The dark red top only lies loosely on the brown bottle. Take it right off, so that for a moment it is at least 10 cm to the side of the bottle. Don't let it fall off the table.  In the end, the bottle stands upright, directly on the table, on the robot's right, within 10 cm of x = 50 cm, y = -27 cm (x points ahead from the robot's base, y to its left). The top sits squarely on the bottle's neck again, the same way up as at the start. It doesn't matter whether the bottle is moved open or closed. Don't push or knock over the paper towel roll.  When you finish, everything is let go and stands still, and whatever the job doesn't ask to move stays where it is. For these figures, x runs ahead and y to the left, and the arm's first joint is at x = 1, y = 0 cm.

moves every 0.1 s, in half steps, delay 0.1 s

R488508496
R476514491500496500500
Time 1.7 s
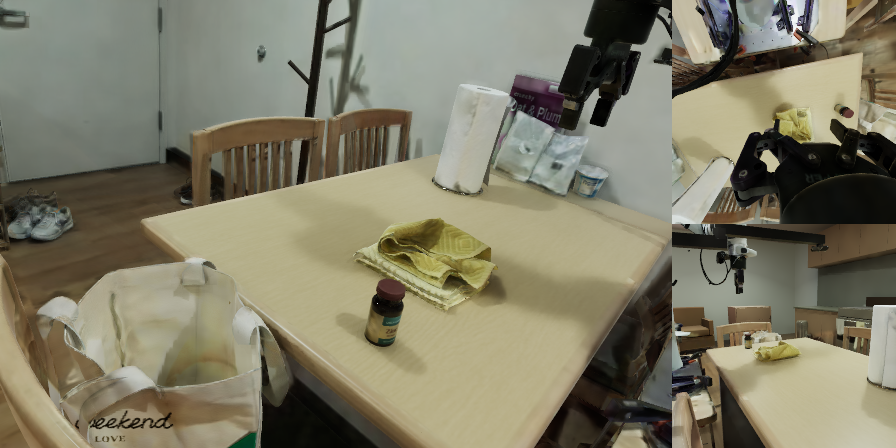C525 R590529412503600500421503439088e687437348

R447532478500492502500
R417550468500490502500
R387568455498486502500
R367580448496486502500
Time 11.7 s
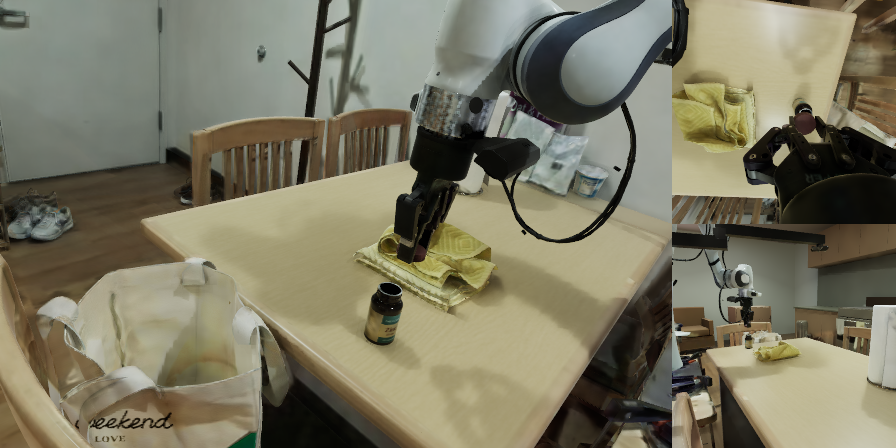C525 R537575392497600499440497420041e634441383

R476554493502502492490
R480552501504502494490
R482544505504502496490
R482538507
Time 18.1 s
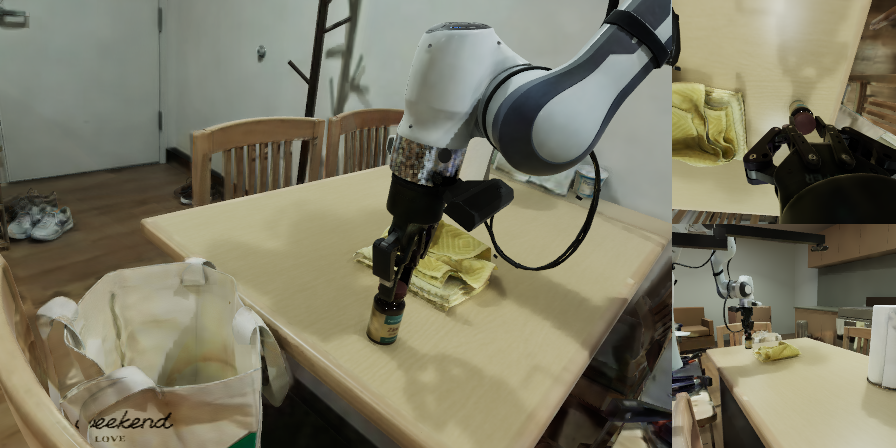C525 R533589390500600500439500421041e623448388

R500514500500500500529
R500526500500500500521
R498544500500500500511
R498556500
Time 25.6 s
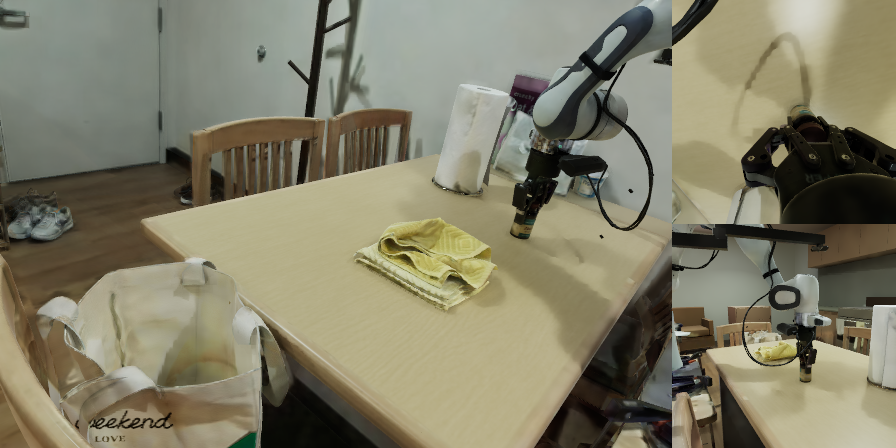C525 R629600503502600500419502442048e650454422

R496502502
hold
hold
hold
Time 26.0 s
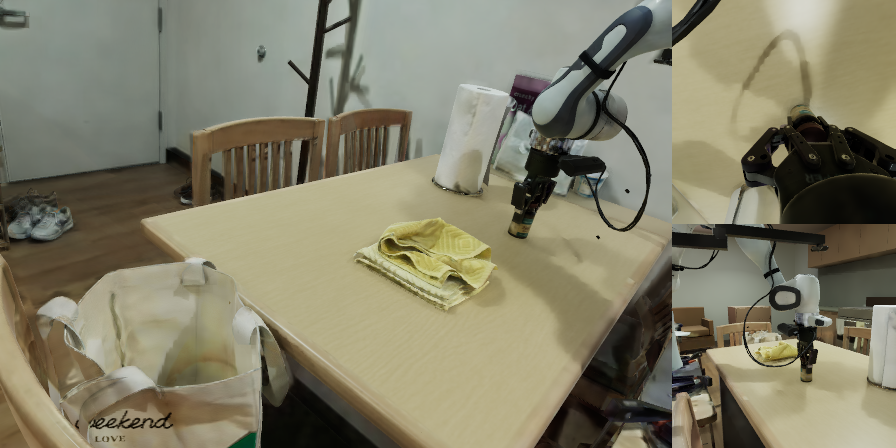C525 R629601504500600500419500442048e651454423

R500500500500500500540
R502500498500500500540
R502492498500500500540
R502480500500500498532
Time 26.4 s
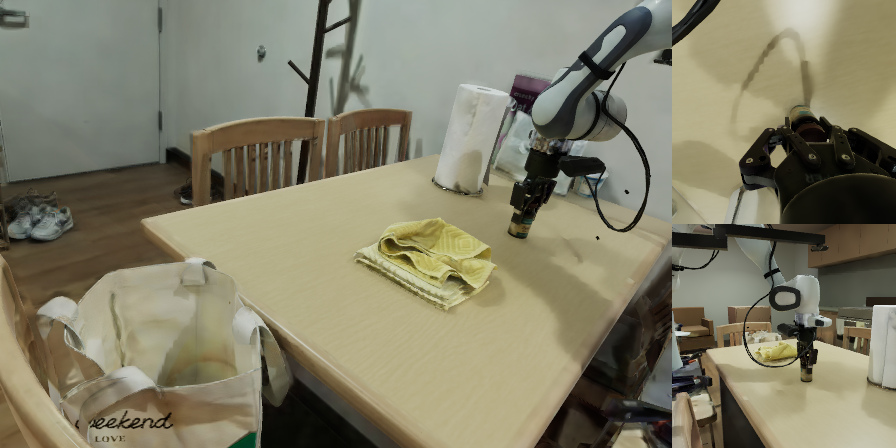C525 R628601503500600500419500442061e651454423

R504450502500502498522
R504424502500502498512
R504388498
R508360490
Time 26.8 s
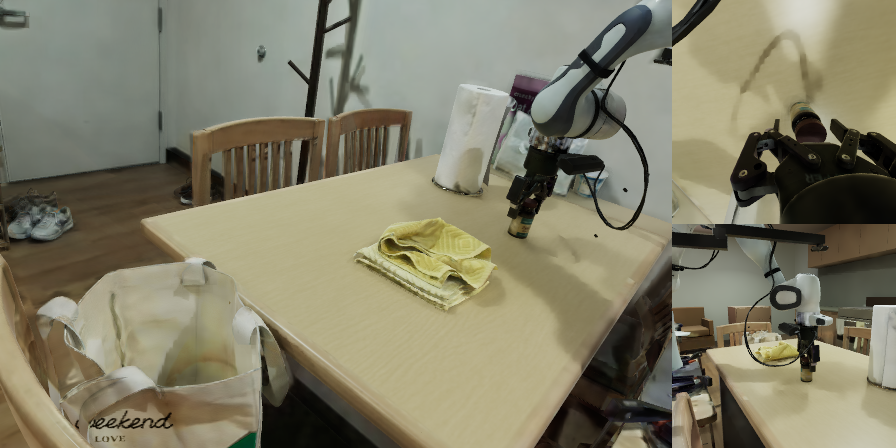C525 R628599505499600501419500441088e651453422

R510348484
R515350480
R517378478
R521408477496502496500
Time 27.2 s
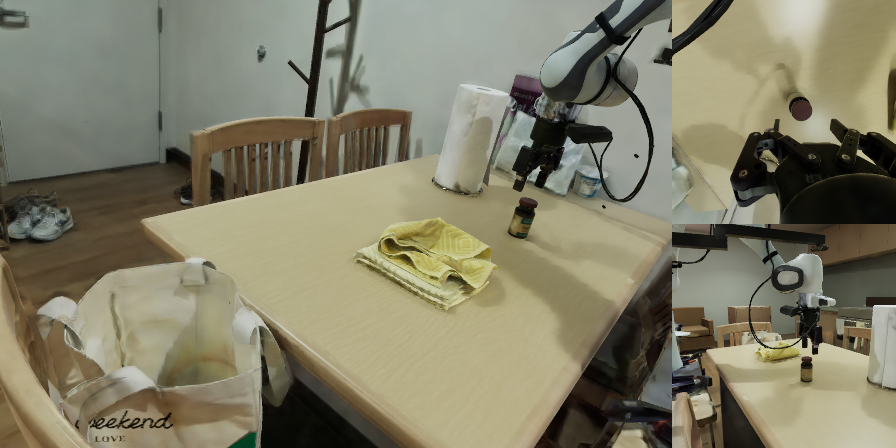C525 R626581506498600501419499441088e653447414

R521442477496502494500
R521464477496502494500
R521476479496502494500
R521478479496502494500
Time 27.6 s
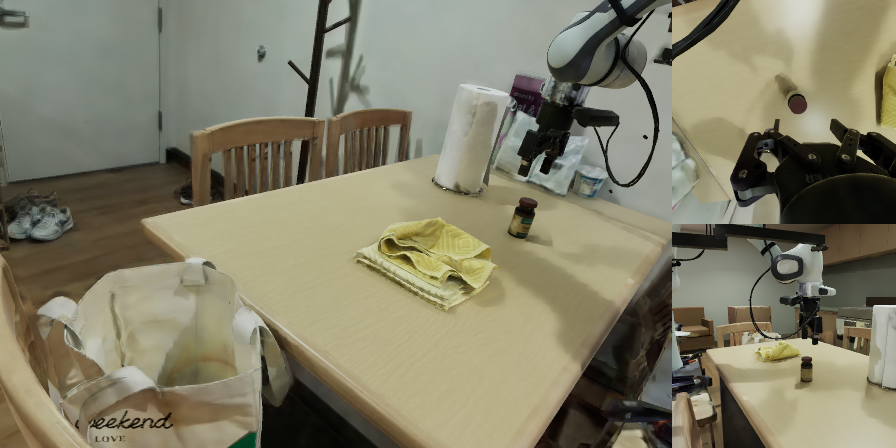C525 R626575506497600501419499441088e655444410

R521478479496502494500
R521478481496502494500
R519478483498502494500
R512482486
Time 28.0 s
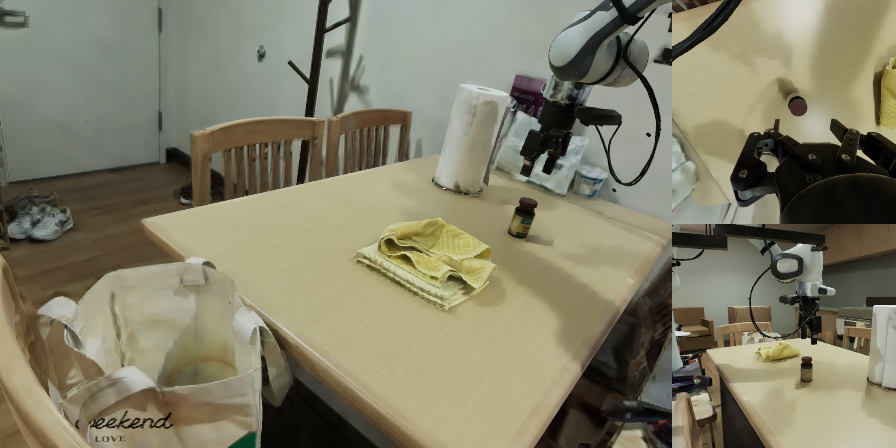C525 R628574505498600500419498442088e655443409

R504488488
R500496490
R498502494
R498506500
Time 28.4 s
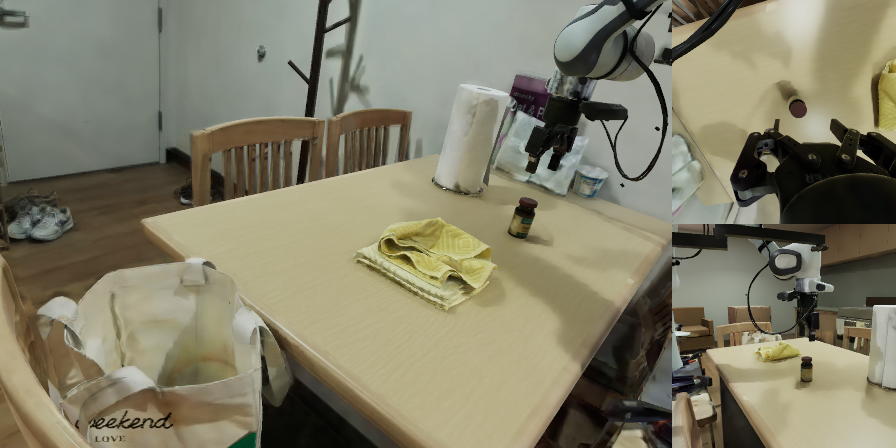C525 R629571503500600500419500442088e656442407

R500504504
R500504506
R500502506
R500502506
R498502506
R498502506
R498502506
R498502506
R498502506
R498502506
R498502506
R498502506
R498504506
R498504506
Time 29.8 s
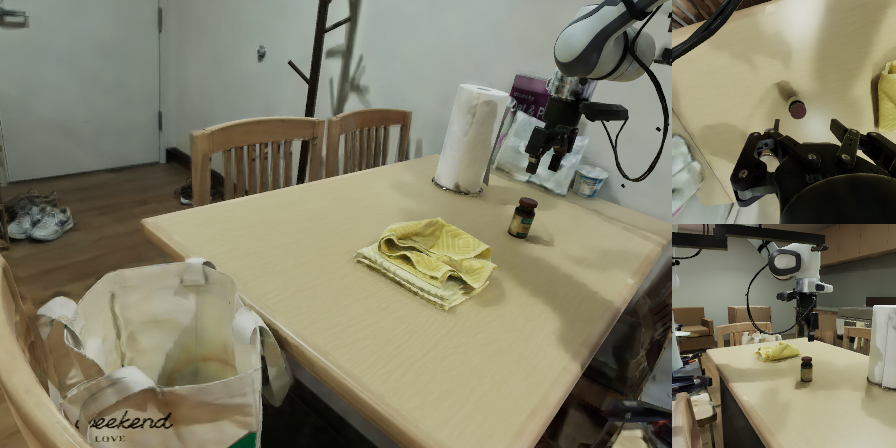C525 R629571503500600500418500442088e656442407

R498504504
hold
hold
hold
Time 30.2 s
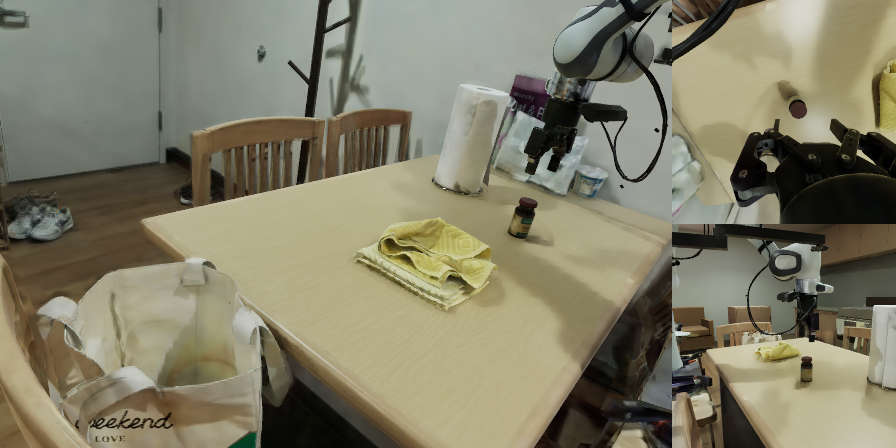C525 R629572503500600500418500442088e656442407

hold
hold
hold
hold
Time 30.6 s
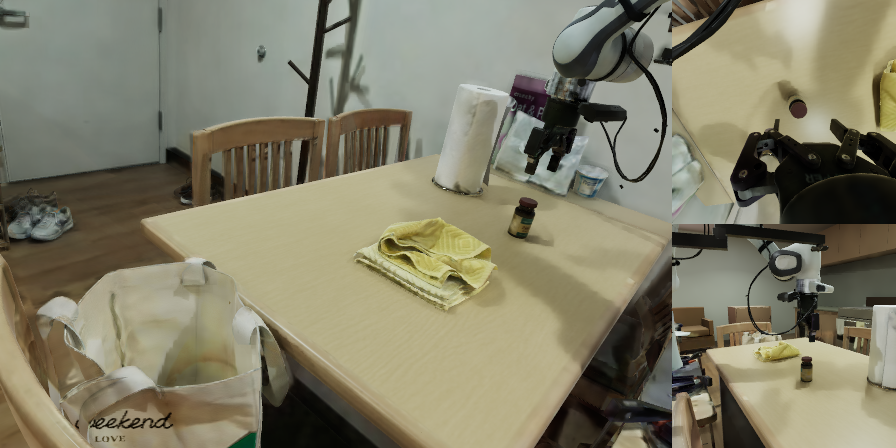C525 R629572504500600500418500442088e656442407

hold
hold
hold
hold
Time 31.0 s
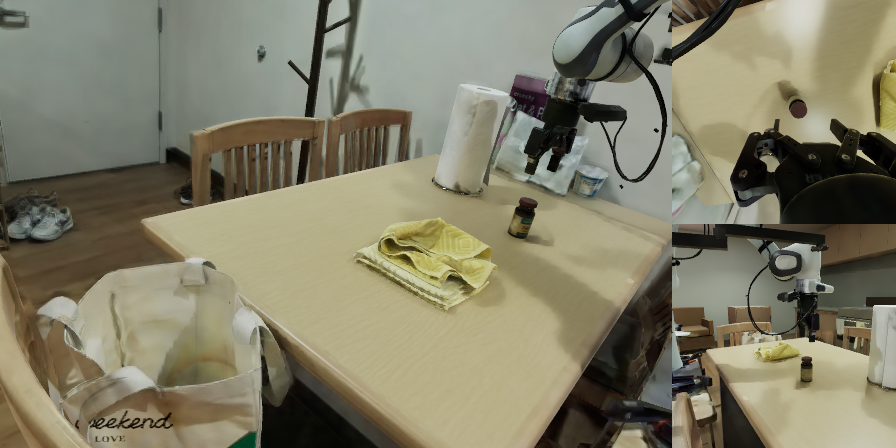C525 R629572504500600500418500442088e656442407

hold
hold
hold
hold
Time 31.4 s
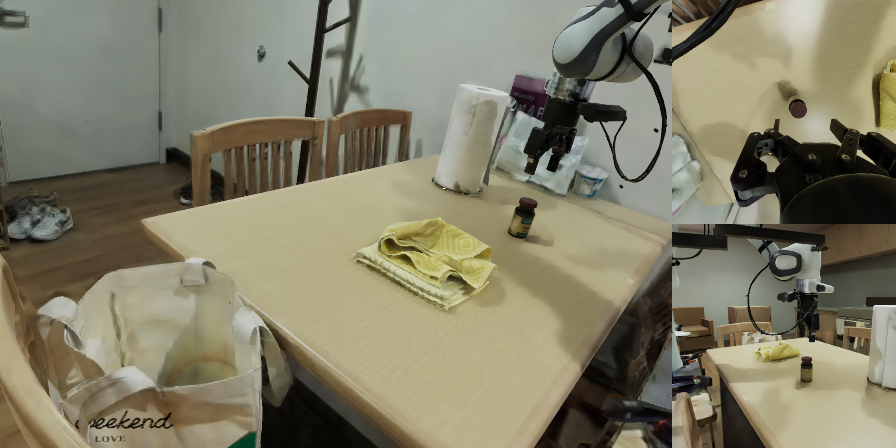C525 R628572504500600500418500442088e655442407

done
